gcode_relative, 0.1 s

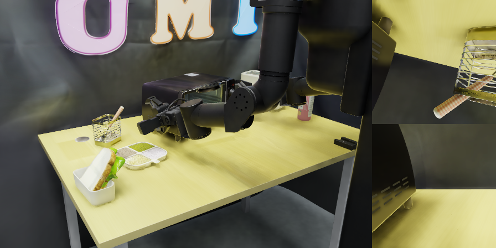R 577 -97 104, 84 46 -28, -32 1 -95, 102. L 545 331 99, 96 3 -28, 27 23 94, 106. Camera -618 888 533, 80 -49 -34, -53 -85 0

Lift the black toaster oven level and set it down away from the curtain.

T1 G91 G1 X4.8 Y2.6 Z-8.1 A0.0 B-0.1 C0.2 S102.6
T2 G91 G1 X6.7 Y-0.7 Z-9.9 A0.1 B-0.6 C-0.7 S105.9
